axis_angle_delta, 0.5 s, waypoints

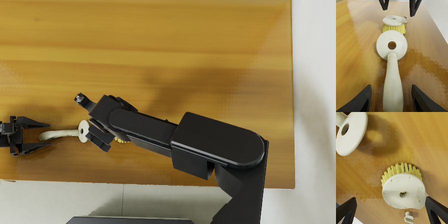R 439 6 74, -1 3 -100, 83 -56 -2, 86. L 424 205 31, 14 -95 -29, -99 -15 0, 49. Camera 243 -145 1019, 25 1 -97, 3 -100 0

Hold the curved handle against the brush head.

right position: 0.6 -2.2 -0.2; rotation: 0.05 -0.02 1.00 42.3; gripper: 6.0
left position: 0.1 -0.9 -0.5; rotation: 0.92 -0.38 0.10 3.3; gripper: 0.8
